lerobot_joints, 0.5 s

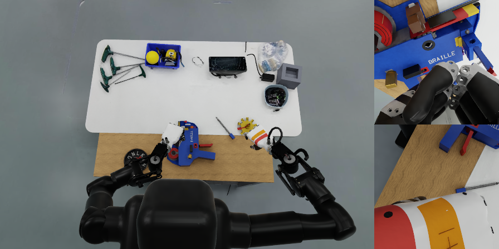R joints 25 -74 37 105 -106 5 7, 345 -305 194, -14 32 -94, 88 47 3, 32, tips -41 125 185, -43 178 202, -46 125 145, -65 132 133, -87 137 128. L joints -24 5 -31 -93 130 -14 44, 381 5 125, 10 -50 -86, 95 -22 24, 23, tips 36 109 196, 39 167 208, 41 119 149, 61 124 139, 84 127 136. Camera 79 -25 1306, 29 1 -96, 4 -100 0
{"right_j1.pos": 24.6, "right_j2.pos": -74.0, "right_j3.pos": 37.2, "right_j4.pos": 104.8, "right_j5.pos": -105.9, "right_j6.pos": 4.9, "right_j7.pos": 7.4, "right_grip.pos": 33, "right_thumb_x.pos": -40.7, "right_thumb_y.pos": 125.2, "right_thumb_z.pos": 185.0, "right_index_x.pos": -43.1, "right_index_y.pos": 177.6, "right_index_z.pos": 202.4, "right_middle_x.pos": -46.5, "right_middle_y.pos": 125.5, "right_middle_z.pos": 144.7, "right_ring_x.pos": -65.0, "right_ring_y.pos": 131.6, "right_ring_z.pos": 132.7, "right_little_x.pos": -87.2, "right_little_y.pos": 136.7, "right_little_z.pos": 128.1, "left_j1.pos": -23.6, "left_j2.pos": 4.9, "left_j3.pos": -31.0, "left_j4.pos": -93.2, "left_j5.pos": 129.6, "left_j6.pos": -13.6, "left_j7.pos": 44.2, "left_grip.pos": 23, "left_thumb_x.pos": 36.1, "left_thumb_y.pos": 108.6, "left_thumb_z.pos": 196.3, "left_index_x.pos": 38.8, "left_index_y.pos": 167.2, "left_index_z.pos": 208.0, "left_middle_x.pos": 41.2, "left_middle_y.pos": 118.9, "left_middle_z.pos": 149.1, "left_ring_x.pos": 61.3, "left_ring_y.pos": 124.0, "left_ring_z.pos": 139.2, "left_little_x.pos": 84.3, "left_little_y.pos": 126.8, "left_little_z.pos": 136.3}

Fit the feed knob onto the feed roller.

{"right_j1.pos": 23.3, "right_j2.pos": -76.9, "right_j3.pos": 36.2, "right_j4.pos": 101.2, "right_j5.pos": -110.7, "right_j6.pos": 1.4, "right_j7.pos": 11.0, "right_grip.pos": 40, "right_thumb_x.pos": -40.6, "right_thumb_y.pos": 125.8, "right_thumb_z.pos": 184.8, "right_index_x.pos": -43.2, "right_index_y.pos": 176.9, "right_index_z.pos": 202.4, "right_middle_x.pos": -46.5, "right_middle_y.pos": 125.5, "right_middle_z.pos": 144.7, "right_ring_x.pos": -65.0, "right_ring_y.pos": 131.6, "right_ring_z.pos": 132.7, "right_little_x.pos": -87.3, "right_little_y.pos": 136.7, "right_little_z.pos": 128.2, "left_j1.pos": -19.1, "left_j2.pos": -5.5, "left_j3.pos": -41.7, "left_j4.pos": -86.7, "left_j5.pos": 133.3, "left_j6.pos": -22.8, "left_j7.pos": 44.0, "left_grip.pos": 0, "left_thumb_x.pos": 36.1, "left_thumb_y.pos": 108.6, "left_thumb_z.pos": 196.3, "left_index_x.pos": 38.8, "left_index_y.pos": 167.1, "left_index_z.pos": 207.9, "left_middle_x.pos": 41.1, "left_middle_y.pos": 119.0, "left_middle_z.pos": 148.9, "left_ring_x.pos": 61.3, "left_ring_y.pos": 124.0, "left_ring_z.pos": 139.2, "left_little_x.pos": 84.3, "left_little_y.pos": 126.8, "left_little_z.pos": 136.3}
